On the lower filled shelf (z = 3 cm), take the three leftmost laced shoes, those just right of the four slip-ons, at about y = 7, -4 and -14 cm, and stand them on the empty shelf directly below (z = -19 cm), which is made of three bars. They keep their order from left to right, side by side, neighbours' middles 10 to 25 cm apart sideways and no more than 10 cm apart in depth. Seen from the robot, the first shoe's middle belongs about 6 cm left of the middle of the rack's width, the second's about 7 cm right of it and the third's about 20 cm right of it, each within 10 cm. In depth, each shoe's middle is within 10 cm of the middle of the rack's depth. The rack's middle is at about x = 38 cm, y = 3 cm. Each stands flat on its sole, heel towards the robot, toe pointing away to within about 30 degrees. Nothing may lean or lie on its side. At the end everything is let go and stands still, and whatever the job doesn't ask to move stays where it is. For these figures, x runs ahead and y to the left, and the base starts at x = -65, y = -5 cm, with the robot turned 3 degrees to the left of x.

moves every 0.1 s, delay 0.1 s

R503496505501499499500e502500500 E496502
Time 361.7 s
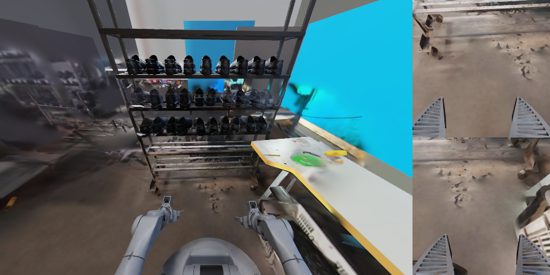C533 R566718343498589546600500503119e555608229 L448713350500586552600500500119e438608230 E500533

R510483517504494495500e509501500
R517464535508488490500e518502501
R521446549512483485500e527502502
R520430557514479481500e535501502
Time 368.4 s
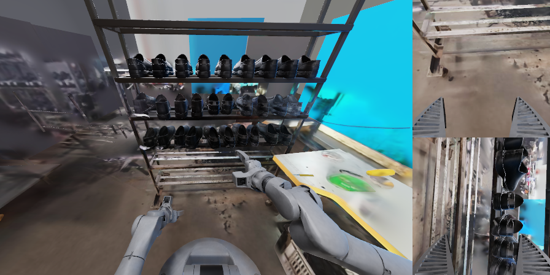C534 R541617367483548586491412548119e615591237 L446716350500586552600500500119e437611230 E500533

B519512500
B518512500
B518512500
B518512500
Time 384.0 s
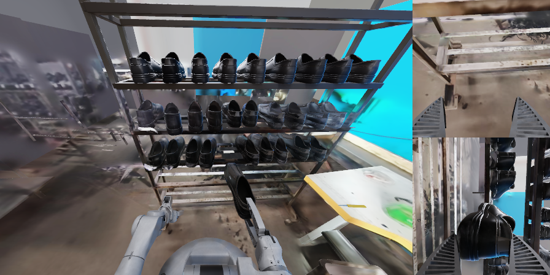C532 R543625316494520598497402520091e601570185 L448712352500586552600500499119e438607232 E500533

R494516499499501501490
R493515500e486508497
R493516500
R495516501
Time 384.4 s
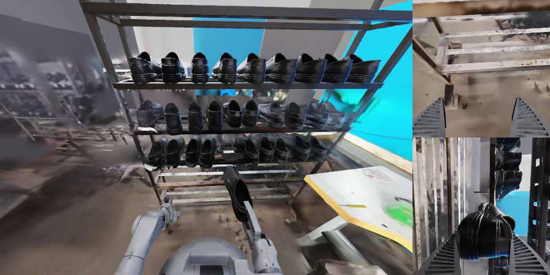C532 R542631315495521598498402521091e598573184 L448712352500586552600500499119e438607232 E500533

R496515501500501501490
R496512501
R495512505
R494512508499501501490
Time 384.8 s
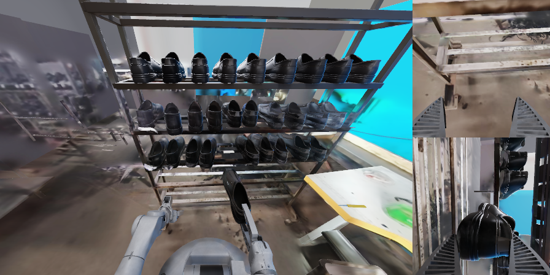C532 R541637316496520598498402520091e594576184 L448712352500586552600500499119e438607232 E500533

R494512509
R494513508
R494514508
R493514508500501500490
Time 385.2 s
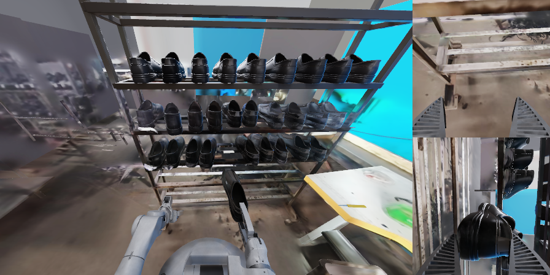C532 R540641320497520598499402520091e590580186 L448712352500586552600500499119e438607232 E500533

R494513509
R494510507
R495507509
R495507512
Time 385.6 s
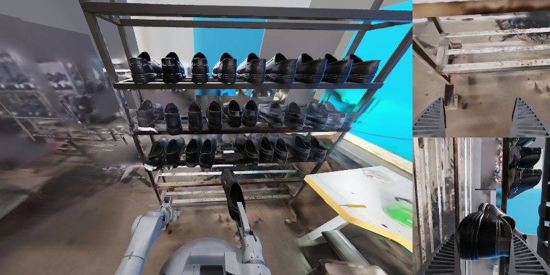C532 R539645323498520598498402520091e587584188 L448712352500586552600500499119e438607232 E500533

R495508514
R496508514
R497508514499501501490
R497508514
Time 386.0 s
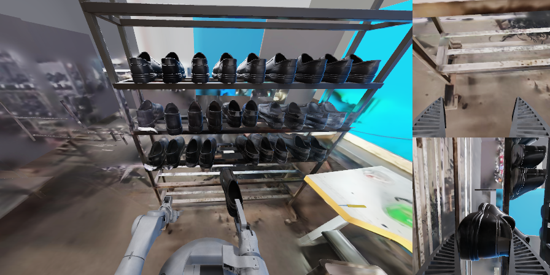C532 R538647328498520598499402520091e585587191 L448712352500586552600500499119e438607232 E500533

R497508514
R497507513
R497507513
R497507514
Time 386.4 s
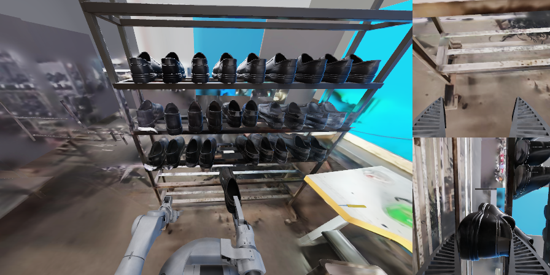C532 R537650333499520598499402520091e583591195 L448712352500586552600500499119e438607232 E500533

R497508514500500501490
R497507514
R497506515
R497506515500501500490
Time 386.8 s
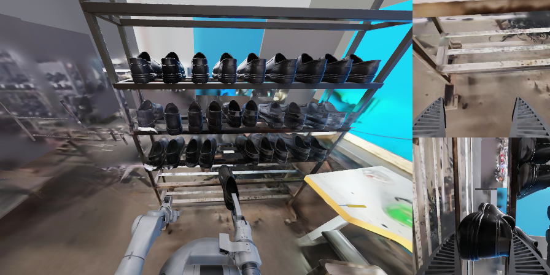C532 R536652338499520598499402520091e581594198 L448712352500586552600500499119e438607232 E500533

R497508515
R497507513
R497507513
R496508513
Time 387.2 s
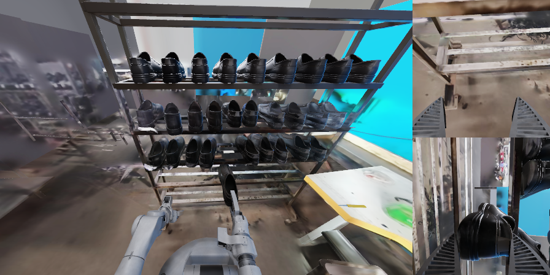C532 R536655344500519598499402519091e578597202 L448712352500586552600500499119e438607232 E500533

R497507514
R497507515500500501490
R497507515
R496506515
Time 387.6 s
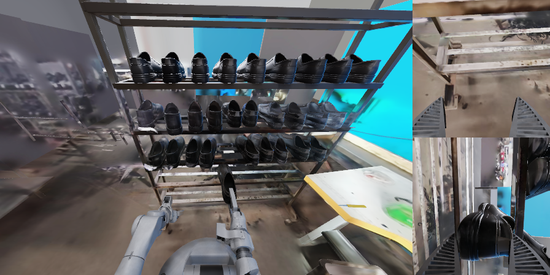C532 R535658349500520598499402520091e576599206 L448712352500586552600500499119e438607232 E500533

R497505515
R497505514
R497505514501501501490
R497505514
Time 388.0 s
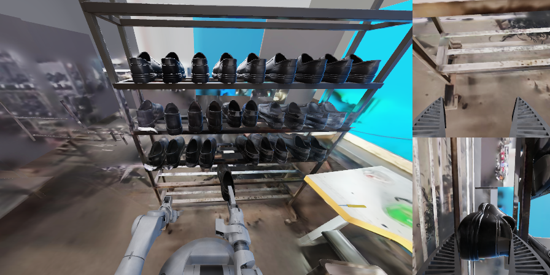C532 R535660354500519598499402519091e574601210 L448712352500586552600500499119e438607232 E500533

R496506515
R496505515
R497505515
R497505515
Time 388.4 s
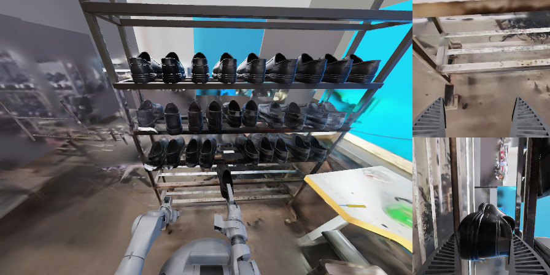C532 R534662359501519598500402519091e571603214 L448712352500586552600500499119e438607232 E500533

R497505515
R497504514
R497505514
R496505515
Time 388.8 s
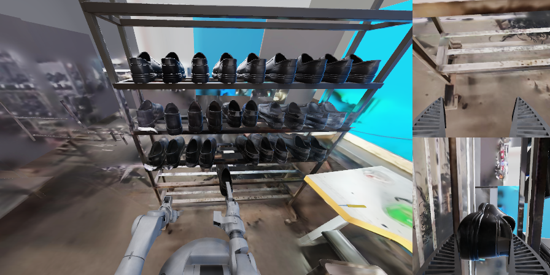C532 R533665364501519598500402519091e568605219 L448712352500586552600500499119e438607232 E500533

R496505515500501500490
R496504515
R497505515
R497505515
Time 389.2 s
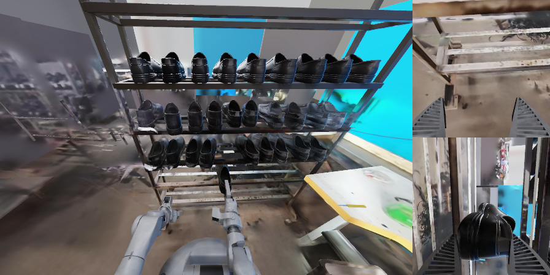C532 R533667370502519598499402519091e565606224 L448712352500586552600500499119e438607232 E500533

R497505515
R496504514501500501490
R497505512
R497505511
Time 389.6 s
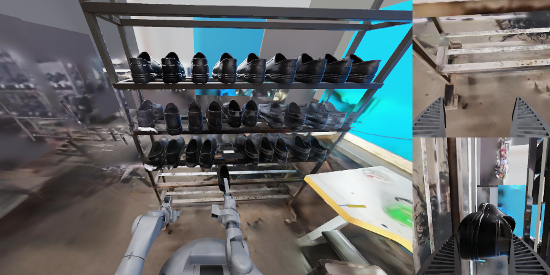C532 R532669375502518598499402518091e562607228 L448712352500586552600500499119e438607232 E500533

R497505510
R497504509
R497504508
R498504507
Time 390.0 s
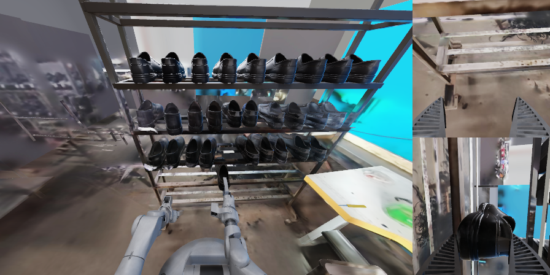C532 R532671378502518598499402518091e560608232 L448712352500586552600500499119e438607232 E500533

R498503506
R498503506
R498503506
R498502505
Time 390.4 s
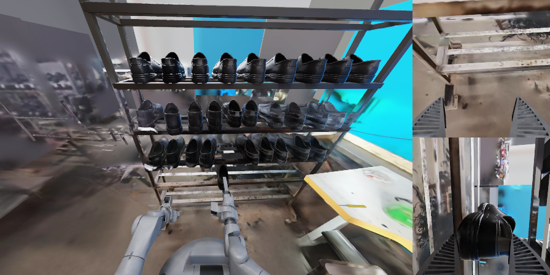C532 R532673380502518598499402518091e559608234 L448712352500586552600500499119e438607232 E500533

R498502505
R498502505
R498502504
R498501504
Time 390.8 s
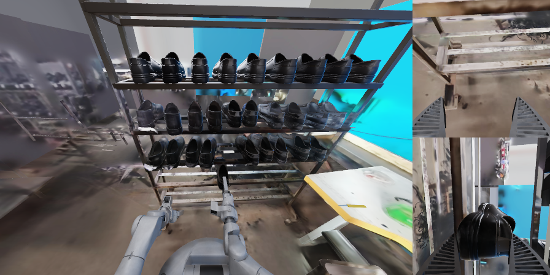C532 R532674381502518598499402518091e558608236 L448712352500586552600500499119e438607232 E500533

R498501504
R498501503
R498501503
R498501503
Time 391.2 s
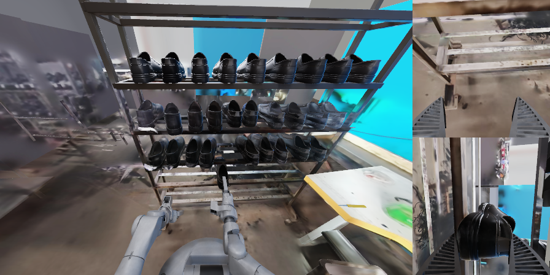C532 R532675382502518598499402518091e557608237 L448712352500586552600500499119e438607232 E500533

R498501504
R498501504
R498501503
R498501503
